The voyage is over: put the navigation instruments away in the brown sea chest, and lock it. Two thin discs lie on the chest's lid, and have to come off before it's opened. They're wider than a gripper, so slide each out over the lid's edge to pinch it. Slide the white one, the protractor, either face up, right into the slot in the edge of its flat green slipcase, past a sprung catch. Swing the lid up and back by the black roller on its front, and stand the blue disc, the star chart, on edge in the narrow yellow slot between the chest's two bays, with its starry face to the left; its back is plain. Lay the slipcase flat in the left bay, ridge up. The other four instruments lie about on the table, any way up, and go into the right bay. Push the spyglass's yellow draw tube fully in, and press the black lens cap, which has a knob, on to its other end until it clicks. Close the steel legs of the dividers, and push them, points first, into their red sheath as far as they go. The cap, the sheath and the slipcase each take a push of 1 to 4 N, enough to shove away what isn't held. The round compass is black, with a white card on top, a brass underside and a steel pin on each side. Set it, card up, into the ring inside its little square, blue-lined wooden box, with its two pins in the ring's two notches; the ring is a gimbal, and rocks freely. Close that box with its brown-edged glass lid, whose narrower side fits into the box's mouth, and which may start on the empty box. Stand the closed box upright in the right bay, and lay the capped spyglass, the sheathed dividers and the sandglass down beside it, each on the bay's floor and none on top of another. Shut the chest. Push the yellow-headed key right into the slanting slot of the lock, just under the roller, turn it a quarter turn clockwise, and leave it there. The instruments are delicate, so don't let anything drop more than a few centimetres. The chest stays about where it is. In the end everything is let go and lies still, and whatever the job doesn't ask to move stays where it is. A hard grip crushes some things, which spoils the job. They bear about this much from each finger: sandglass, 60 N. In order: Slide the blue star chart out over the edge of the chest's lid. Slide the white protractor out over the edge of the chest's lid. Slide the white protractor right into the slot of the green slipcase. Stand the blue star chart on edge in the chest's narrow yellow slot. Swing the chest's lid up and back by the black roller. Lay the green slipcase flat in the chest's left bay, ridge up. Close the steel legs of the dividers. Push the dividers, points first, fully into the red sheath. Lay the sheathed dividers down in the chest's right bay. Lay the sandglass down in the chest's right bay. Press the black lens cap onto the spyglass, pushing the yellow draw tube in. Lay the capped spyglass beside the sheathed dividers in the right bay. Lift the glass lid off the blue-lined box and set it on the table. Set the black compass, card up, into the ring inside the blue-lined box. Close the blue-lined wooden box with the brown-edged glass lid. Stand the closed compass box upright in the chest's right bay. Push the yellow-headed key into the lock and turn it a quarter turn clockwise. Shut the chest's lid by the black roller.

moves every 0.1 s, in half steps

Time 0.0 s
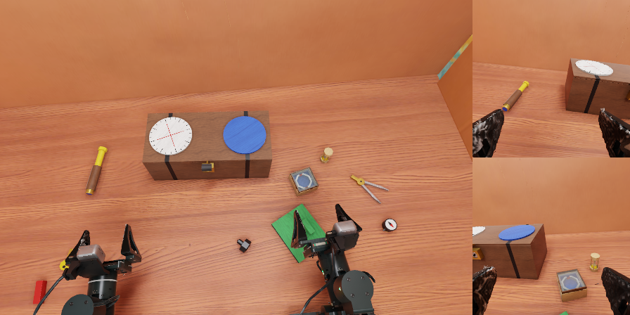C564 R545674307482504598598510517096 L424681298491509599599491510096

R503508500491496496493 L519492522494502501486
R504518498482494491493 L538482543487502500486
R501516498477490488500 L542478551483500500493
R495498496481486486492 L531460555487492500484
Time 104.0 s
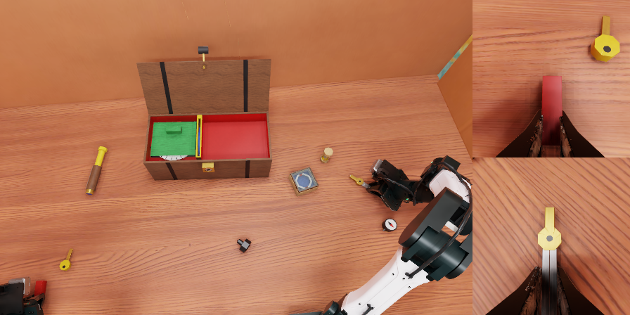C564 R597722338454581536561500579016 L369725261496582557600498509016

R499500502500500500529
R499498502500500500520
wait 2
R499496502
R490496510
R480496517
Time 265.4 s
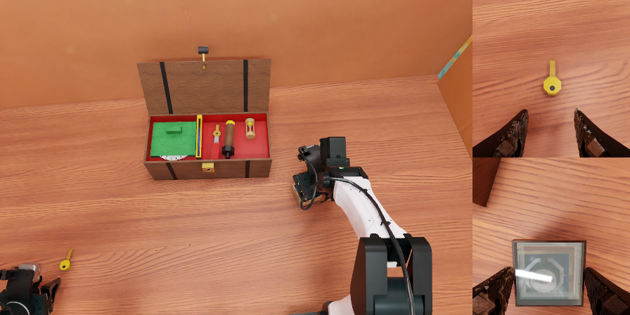C564 R549709338490593534594498534064 L380712270507577563600499490048

R497542463484498498490
R497540460482498497490
R498540456482500497490
R498536459482500497490
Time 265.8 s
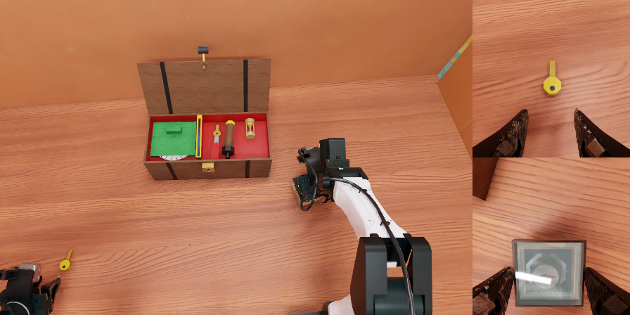C564 R549710336490594531594499535064 L380712270507577563600499490048

R499534464485500496490
R500530470488500496490
R499530472490500497490
R500530473490500497490
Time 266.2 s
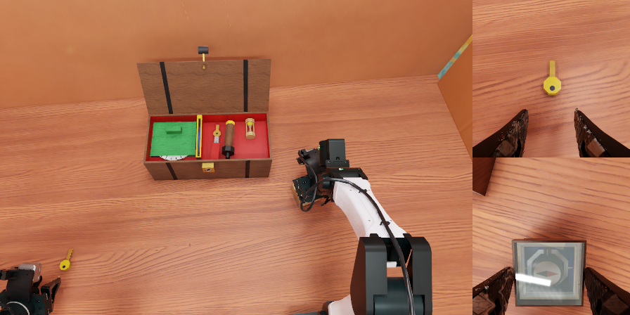C564 R549711335490595530594499535064 L380712270507577563600499490048

R500530473490500497490
R502522481492500497490
R501516488494500498490
R499510494
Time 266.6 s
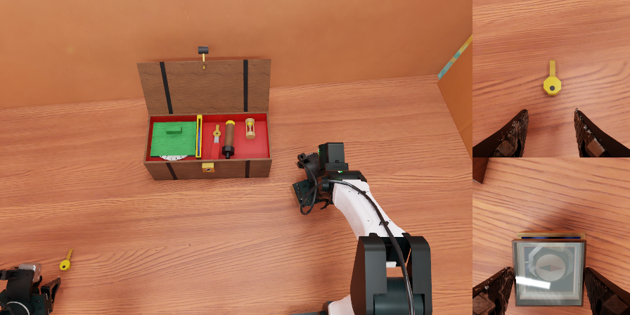C564 R549713333490596528594500535064 L380712270507577563600499490048

R499510494
R499510494
R499510494
R499510494
R499510494
R502496501501500498490
R504482505506502499490
R505476506507502500490
R504470508510502500490
R504464508512502501490
R504456508513502500490
R502422501507502500490
R502392494503502502490
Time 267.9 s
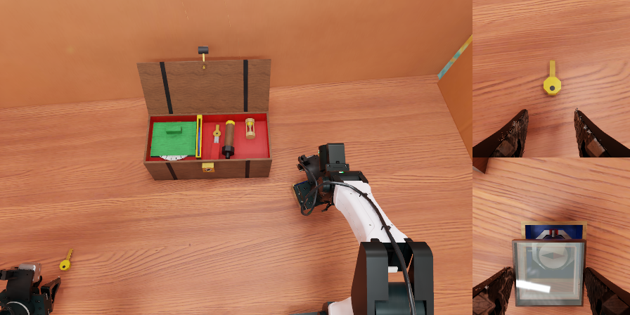C564 R550712330491596525594500534064 L380712270507577563600499490048

R501398516510500503490
R500416540522500504490
R502444531518502503490
R500458520513500502490
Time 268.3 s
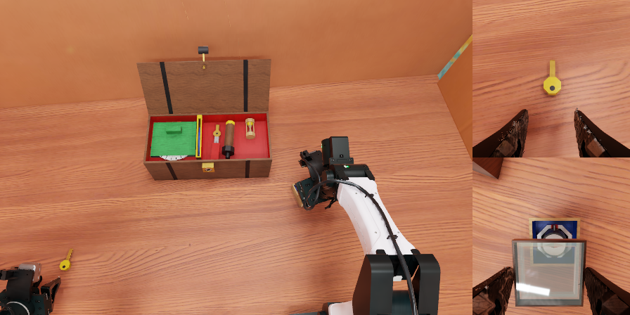C564 R550704329491597523594501534064 L380712270507577563600499490048

R501458523513500502490
R501458523515500504490
R500462520513500502490
R499474512510500503490
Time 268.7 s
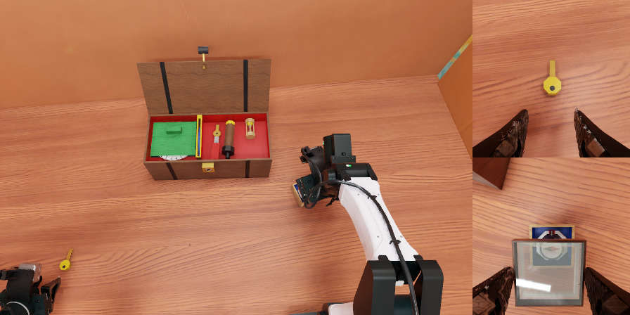C564 R550701331491596527594499534064 L380712270507577563600499490048

R500486507
hold
hold
hold
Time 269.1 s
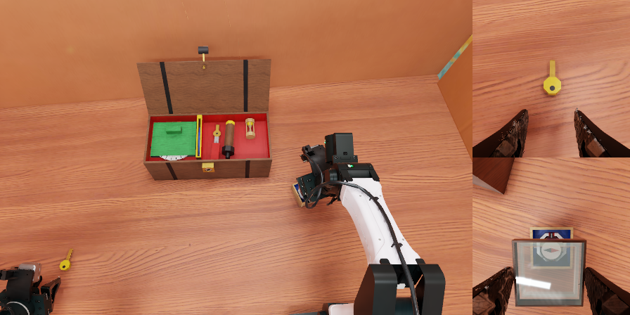C564 R549699332490595529594500534064 L380712270507577563600499490048

hold
hold
R497524508499500502490
R496542512
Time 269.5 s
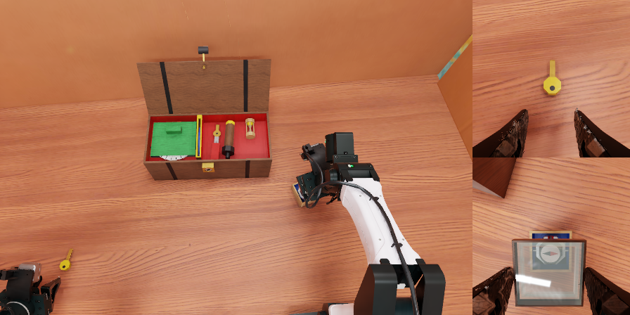C564 R549698334489594532594499535064 L380712270507577563600499490048

R495554506492500504490
R494572491485500504490
R495574484482500504490
R496568482485502504490
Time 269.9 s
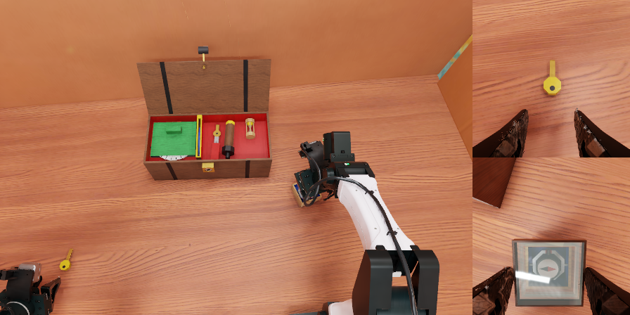C564 R549703337488594533594500535064 L380712270507577563600499490048

R496564479485502504490
R497560478485502504490
R498552476483502502490
R499552474484502501490
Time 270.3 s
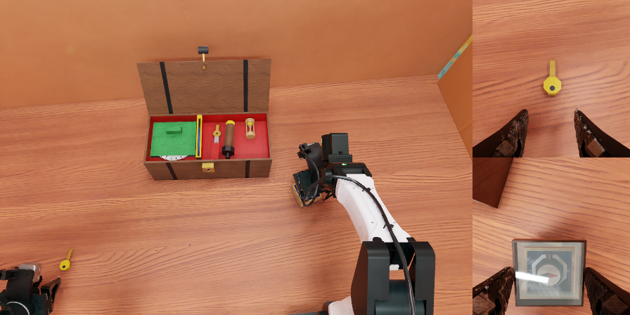C564 R548706338486594532594501535064 L380712270507577563600499490048

R498552476486502502490
R499554474486502502490
R500556473484502501490
R500552473484502501490
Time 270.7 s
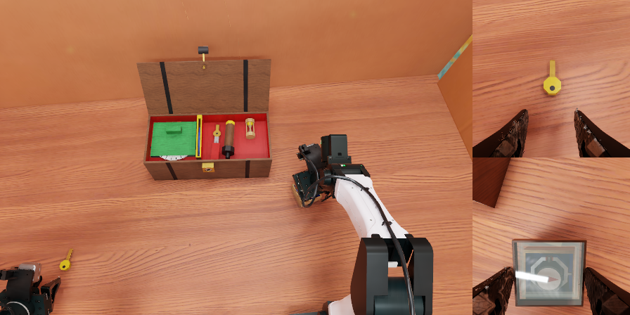C564 R548708338486594532594502535064 L380712270507577563600499490048

R500546473486502499490
R500542473486502499490
R500540473486502499490
R499540474487502500490
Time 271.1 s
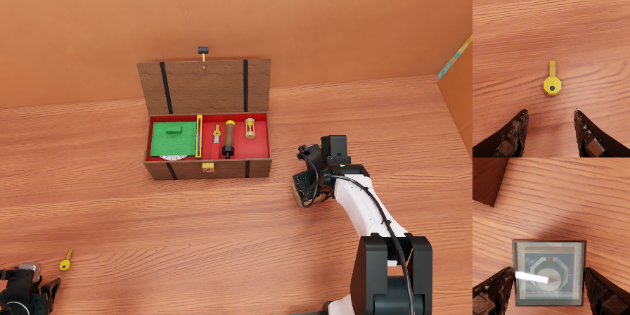C564 R548709337486594532594502535064 L380712270507577563600499490048

R499540474487502500490
R501532478487502500490
R500518487493502500490
R499506494
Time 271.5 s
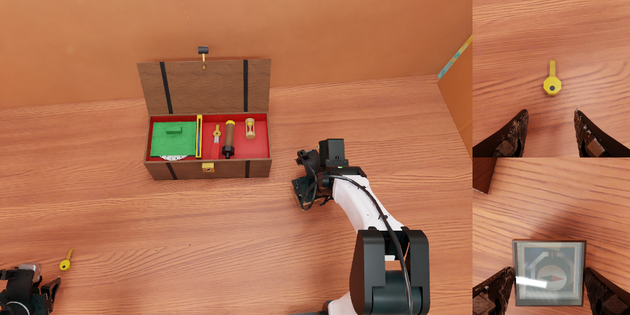C564 R548713335486595527594504535064 L380712270507577563600499490048

R501504496
hold
hold
R505502496
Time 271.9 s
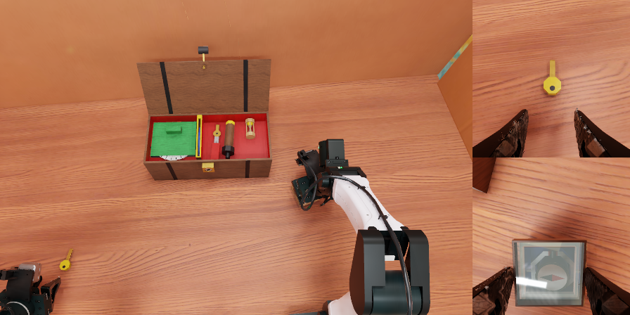C564 R548713335486595527594504535064 L380712270507577563600499490048

R512504494496500499490
R512504494
R513506490496500499490
R510506487493500500490
R510506487493498500490
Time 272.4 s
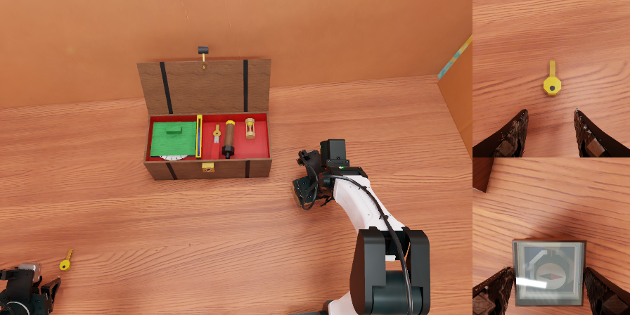C564 R549713335486595527594505534063 L380712270507577563600499490048

R510506487494498498490
R510506490494498498490
R507506490496498495490
R506506489496498492490
R506508489497498490490
R503508490498498489490
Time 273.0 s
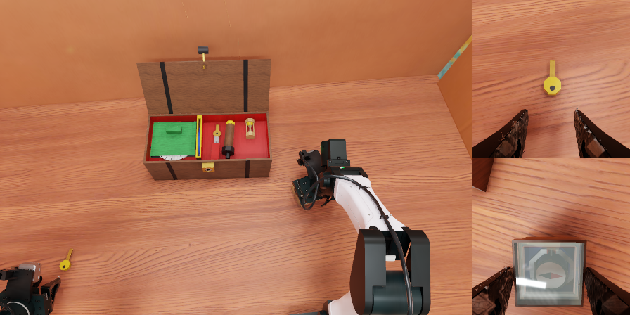C564 R549713334485595527594505534063 L380712270507577563600499490048

R506508489498500489490
R507508488498500489490
R505508486497500490490
R505508486496500492490
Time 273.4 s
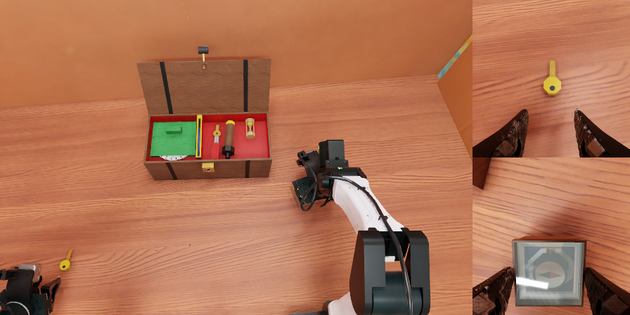C564 R549713334488596527594502535063 L380712270507577563600499490048

R506508489496500495490
R504506491
R503506492
R503506492
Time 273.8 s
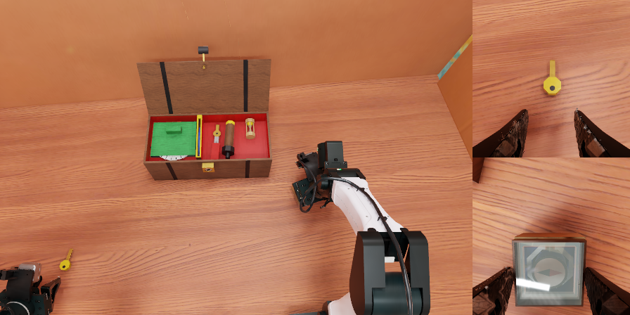C564 R549714333490596526594500535063 L380712270507577563600499490048

hold
hold
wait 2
R500502500500500500522
R500502500500500500522
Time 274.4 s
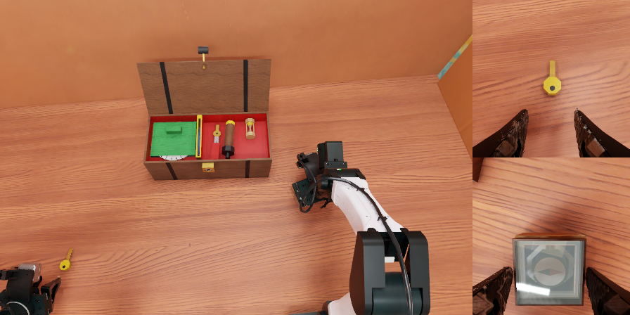C564 R549714333490596526594500535066 L380712270507577563600499490048

R500500500500500500518
R495490516506500502500
R496488519508498503500
R496488519508500503500
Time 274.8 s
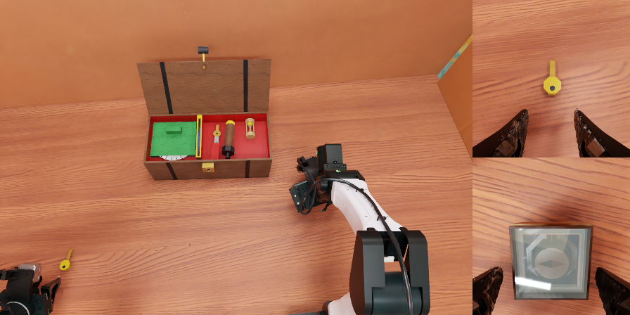C564 R550716330492597522594500534084 L380712270507577563600499490048

R495488516506498502500
R495488514
R498490513
R497492510
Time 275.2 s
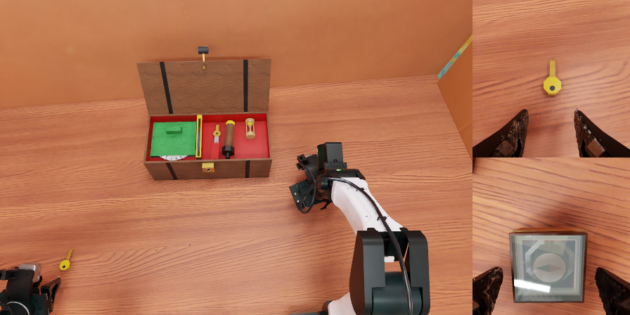C564 R550715332492597524594500534084 L380712270507577563600499490048

R496496505
R498498503
hold
hold
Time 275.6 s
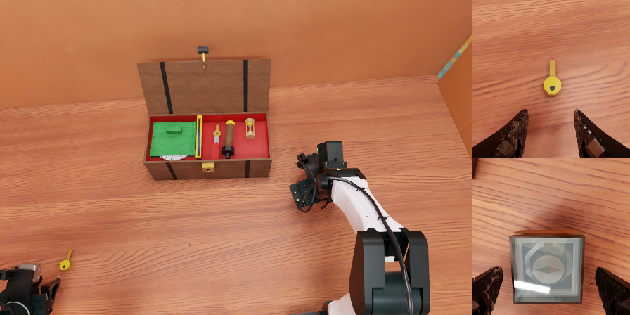C564 R550714333492597525594499534084 L380712270507577563600499490048

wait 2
R497508500
R498512503
R498518503502500501500
R496520502
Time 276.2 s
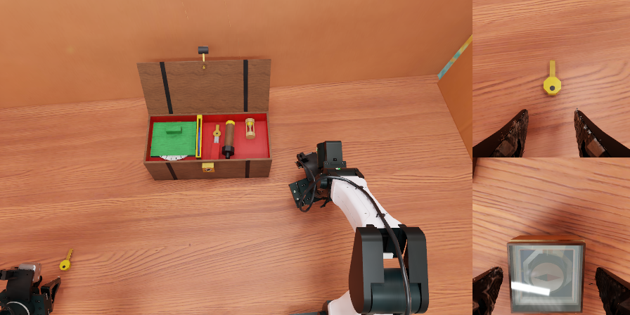C564 R550716334491596526594500535084 L380712270507577563600499490048

R497522498
R497524488
R498520483
R498516483
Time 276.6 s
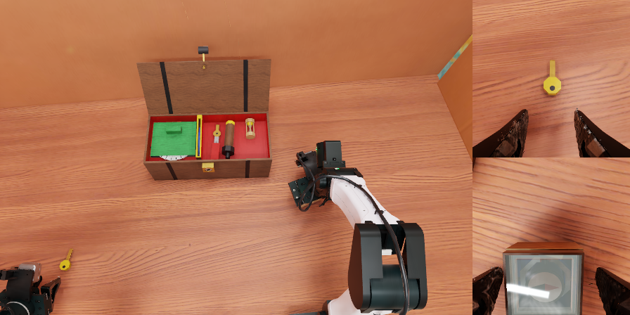C564 R550717336491596528594499535084 L380712270507577563600499490048

R498516483
R498516483
R498516483
R498514483
R498510489
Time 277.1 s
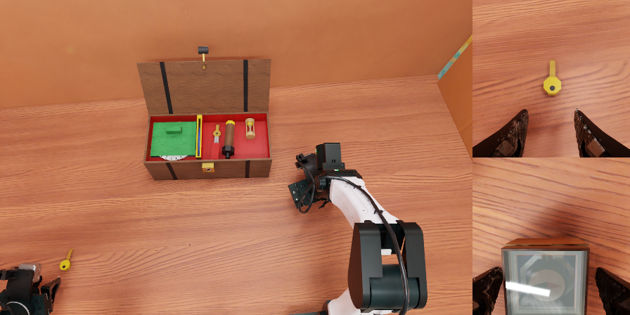C564 R550718334491596526594500535084 L380712270507577563600499490048

R498504493
hold
hold
hold
hold
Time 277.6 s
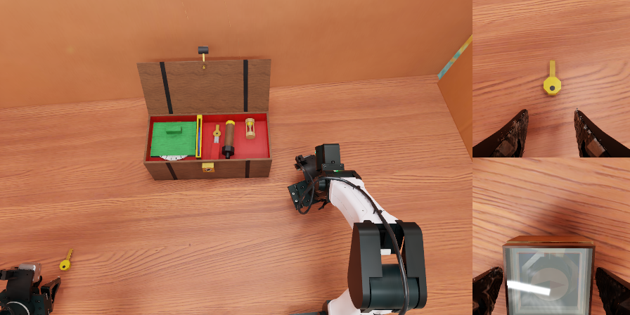C564 R549719333491596525594500535084 L380712270507577563600499490048

R502500501501500498460
R502498501501500498460
R500498500500500500460
R500498500500502500460
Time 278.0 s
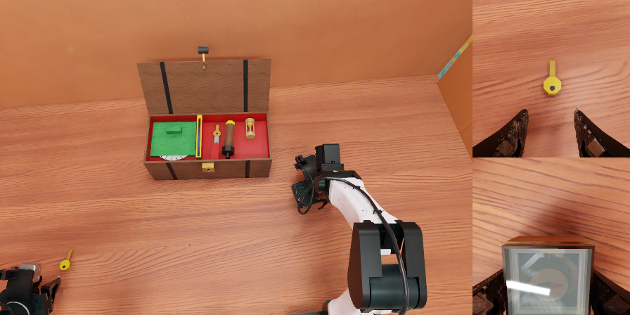C564 R549719334491596526594500535066 L380712270507577563600499490048

R500498500500502500460
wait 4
R500472503503500500490
R501444506506500499490
R510414517510502500490
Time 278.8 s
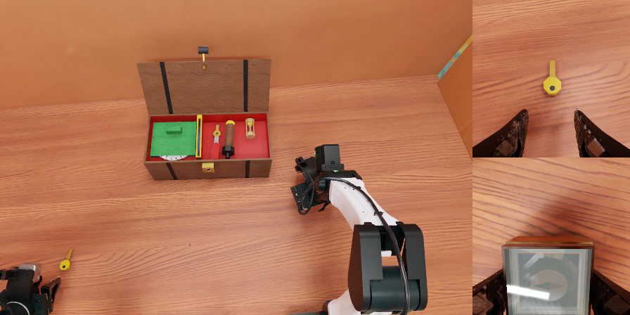C564 R549718330491597520594502534066 L380712270507577563600499490048

R517388540517504500490
R532360574524506501490
R544348588526510499490
R539384571523508499490
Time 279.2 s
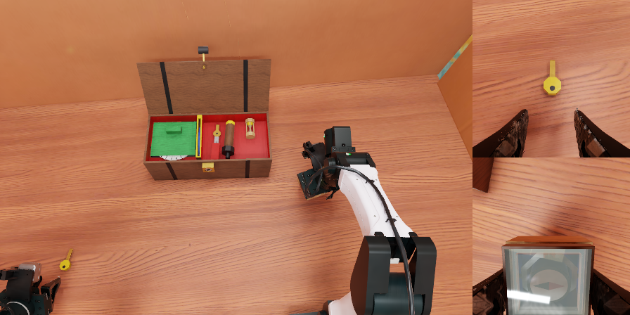C564 R552704334491597521595502532066 L380712270507577563600499490048

R521390573522508501490
R508390570514510501490
R486380589516518502490
R466382597518522503490
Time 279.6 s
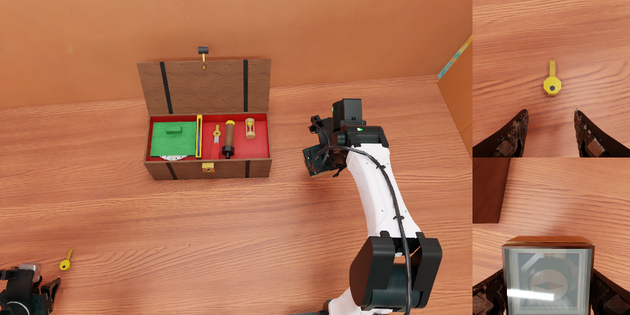C564 R552686346492596527597501525066 L380712270507577563600499490048

R444410575515522504490
R436434562515522504490
R439448549512522504490
R436458542510522503490
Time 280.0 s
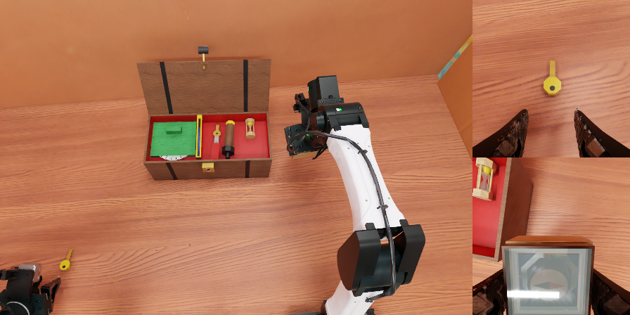C564 R539678354491595531598503518066 L380712270507577563600499490048

R434464538512522501490
R431468533512522501490
R430478528512520501490
R431486526513520502490
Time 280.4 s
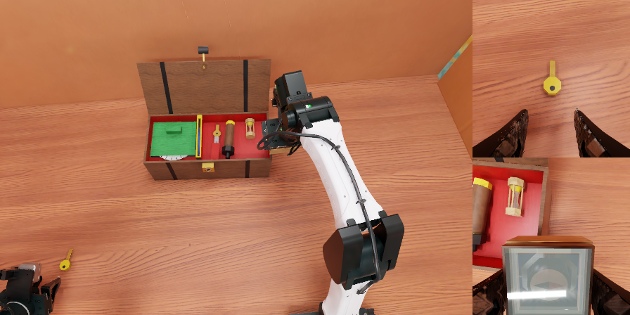C564 R525677356492594532599505512066 L380712270507577563600499490048

R437488525513518502490
R460484527512516501490
R470484527512514501490
R475482527514512501490
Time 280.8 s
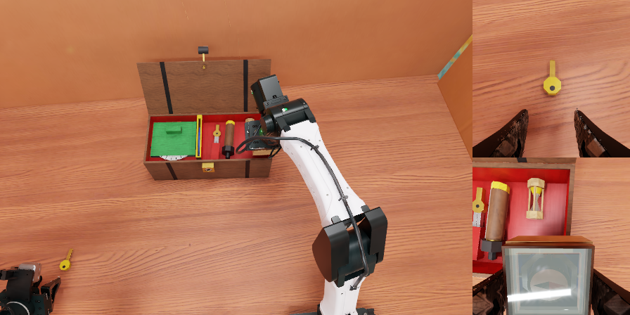C564 R516680356492594533600506506066 L380712270507577563600499490048

R474484525514510501490
R473484523513506500490
R480488520511506498490
R486486522511506498490
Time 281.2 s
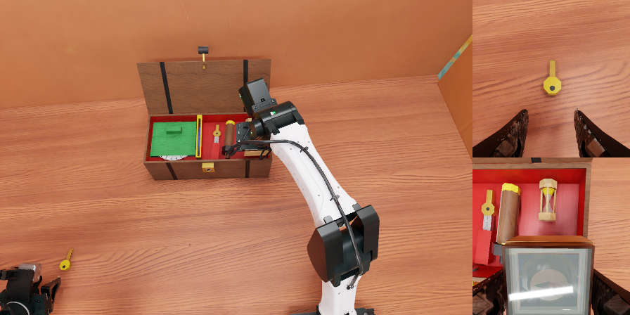C564 R511681356492594534600507504066 L380712270507577563600499490048

R489482524511506498490
R491482523511506498490
R489482524511504498490
R488478523513504500490
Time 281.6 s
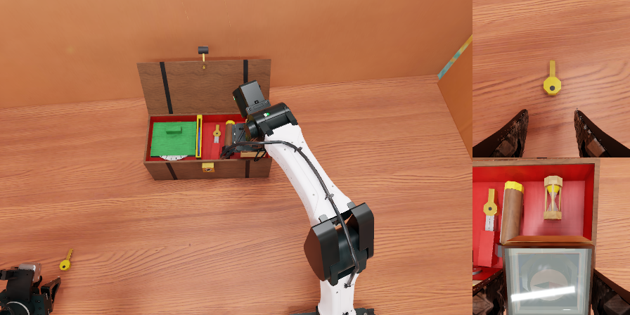C564 R509682356493594534600506503066 L380712270507577563600499490048

R493476527513504500490
R498474526513504500490
R503472527513502500490
R504472525513502500490
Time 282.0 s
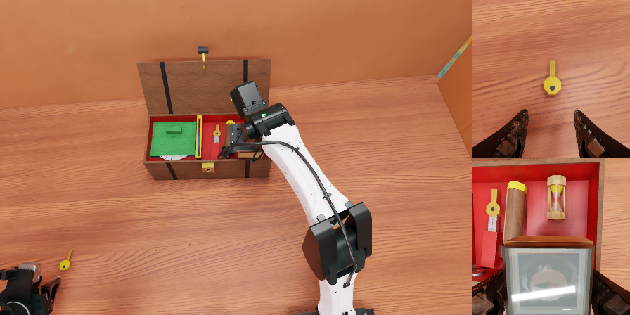C564 R508683356493594534600507502066 L380712270507577563600499490048

R504472525514502498490
R504472525514502498490
R504476521511502498490
R503484512506500499490
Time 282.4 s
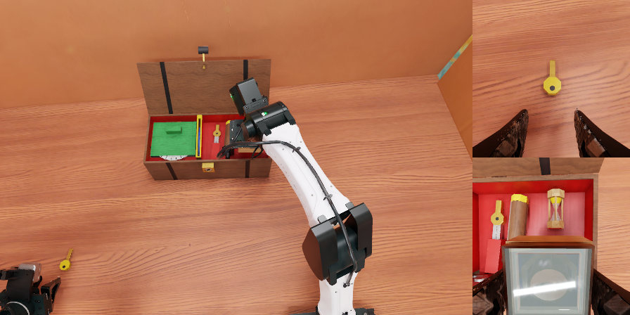C564 R508680358493592538600506502066 L380712270507577563600499490048

R502492507
R502498504
R503504500
R503506500
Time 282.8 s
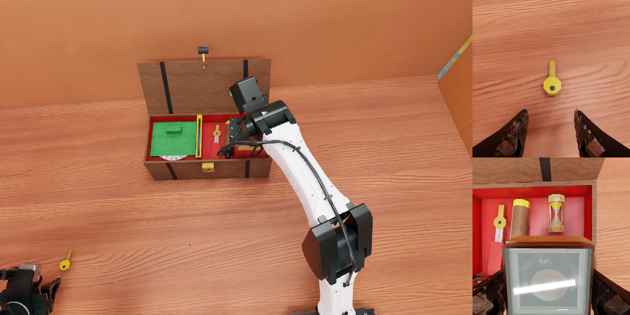C564 R507679359493592539600507502066 L380712270507577563600499490048

R501504498
hold
R503526500495500496490
R506550502489500494490
R506546499489500494490
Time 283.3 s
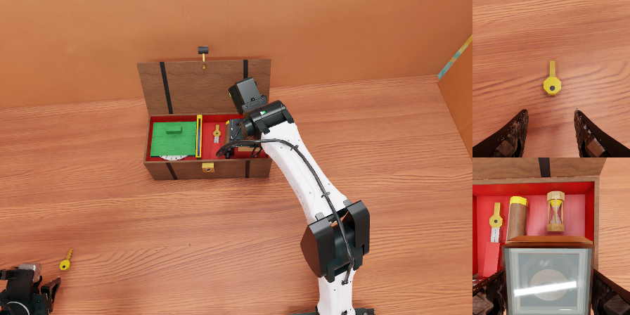C564 R507682359495593537600505502066 L380712270507577563600499490048

R506552499489500494490
R507546498491500496490
R507546498491500496490
R508542496491500496490
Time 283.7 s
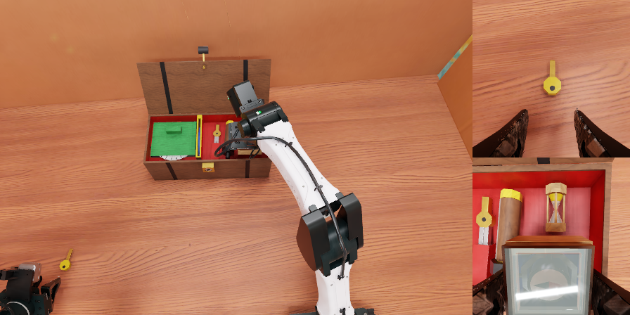C564 R507688360496594534600504502066 L380712270507577563600499490048

R509542494489502494490
R509538494491502496490
R509534494491502496490
R509530494492502497490
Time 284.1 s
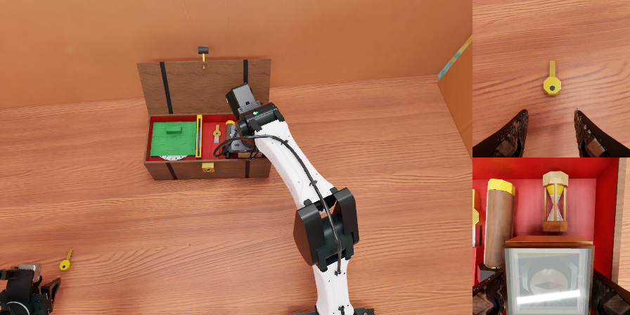C564 R507692360498595530600502502066 L380712270507577563600499490048

R509528494492502497490
R509528494492502497490
R509530494492502497490
R508524496494502498490
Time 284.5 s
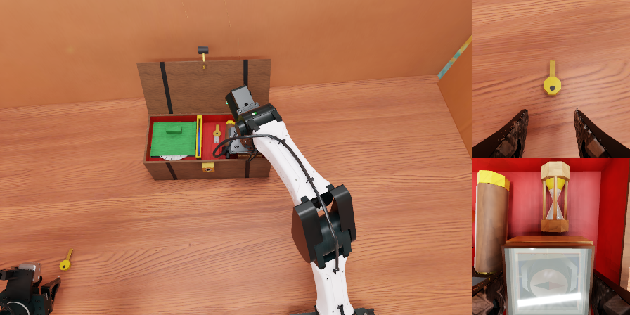C564 R507695360499596528600501502066 L380712270507577563600499490048

R508516496
R508510496
R508510496
R508510496
R508510496
R508510496
R508510496
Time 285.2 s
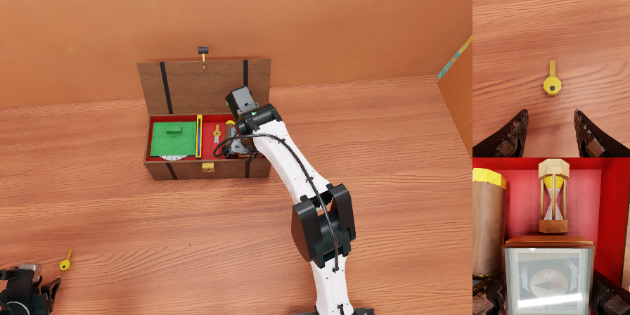C564 R508696360499596528600501501066 L380712270507577563600499490048

R506510495
R504506495
hold
hold
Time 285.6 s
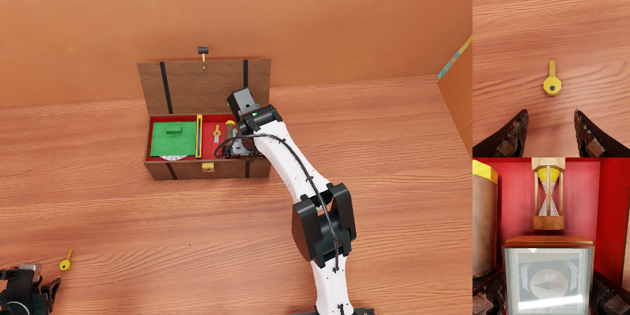C564 R509697359500596526600500501066 L380712270507577563600499490048

hold
hold
R500498500500500500514
R500498500500500500510
R499498502500500500508
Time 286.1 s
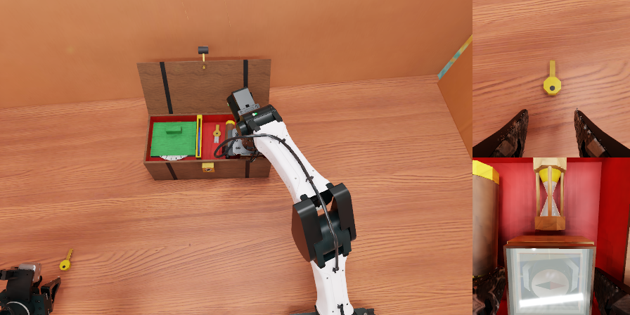C564 R508697359499596526600500501076 L380712270507577563600499490048

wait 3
R497464500508498503500
R493428500515498506500
R494412498518498509500
R494398498522498511500
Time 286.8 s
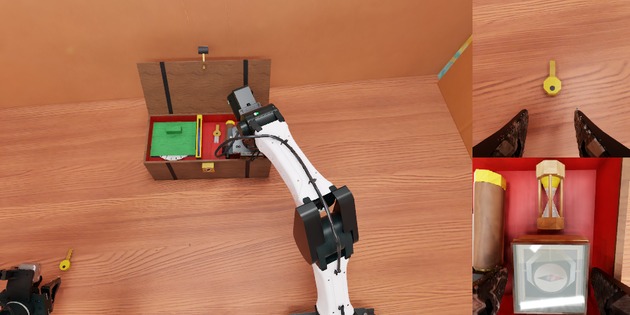C564 R508693359498595530600502501075 L380712270507577563600499490048

R490398503526498509500
R485406506524498508500
R472404524534498505495
R459392542545500503495
